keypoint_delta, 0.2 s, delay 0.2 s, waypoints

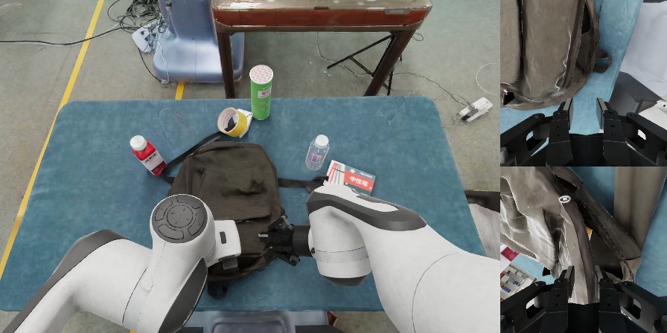R 31 771 112, -74 66 11, 28 46 -84, 24. L -137 669 43, -13 99 -11, 23 -8 -97, 29. Camera 861, -2 92 39, 100 2 0

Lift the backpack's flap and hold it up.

R474454526534539500527520481 L499500499500501500501501501
